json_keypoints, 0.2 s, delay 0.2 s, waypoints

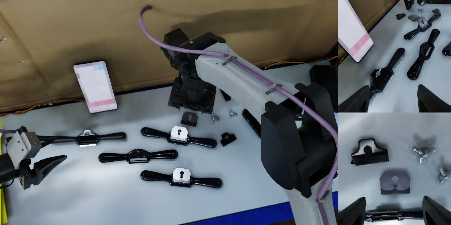R 420 -69 55, 0 -1 -100, -41 -91 1, 57. L 354 269 111, 36 -82 -44, -92 -40 1, 50. Camera 112 50 739, 41 -8 -91, -19 -98 0
{"right": {"points": [420.7, -68.4, 175.5, 436.1, -34.2, 55.1, 404.1, -104.6, 55.9]}, "left": {"points": [310.6, 367.5, 163.4, 321.7, 254.7, 110.9, 385.4, 282.6, 110.4]}}

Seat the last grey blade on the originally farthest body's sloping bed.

{"right": {"points": [421.3, -69.1, 157.5, 436.1, -33.9, 37.3, 404.1, -104.9, 37.7]}, "left": {"points": [311.8, 367.5, 164.1, 322.4, 255.1, 110.7, 386.0, 282.6, 110.4]}}
